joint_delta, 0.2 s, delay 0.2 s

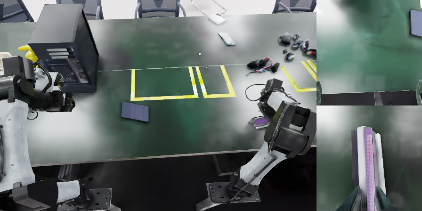R joints -28 106 70 -31 27 48, 327 -573 75, 9 -57 -82, -99 -14 -1, 16. L joints 13 77 98 -84 5 12, 274 357 306, 46 1 -89, 0 -100 -1, 98. Camera -109 17 837, 56 -3 -83, -5 -100 0

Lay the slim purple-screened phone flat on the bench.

R500509495501499501488 L500500500500500500501
